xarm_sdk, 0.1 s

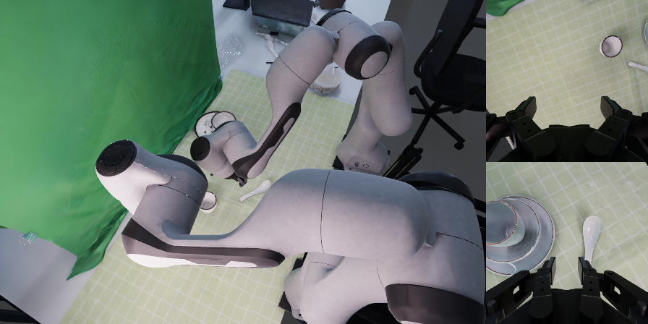R 366 54 107, -20 -34 -92, -88 47 2, 31. L 415 372 354, -1 -2 -100, -31 -95 3, 85. Camera 134 501 1061, 23 -46 -86, -90 -45 0
right.set_servo_cartesian([365.9, 53.9, 106.7, 178.8, -23.6, -117.6])
right.set_gripper_position(315)
left.set_servo_cartesian([414.6, 371.7, 353.6, 178.5, 0.1, -18.3])
left.set_gripper_position(849)

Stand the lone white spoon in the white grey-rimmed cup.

right.set_servo_cartesian([358.5, 70.1, 87.7, 179.3, -27.5, -120.7])
right.set_gripper_position(316)
left.set_servo_cartesian([412.4, 382.8, 362.2, 179.1, 0.0, -18.4])
left.set_gripper_position(850)
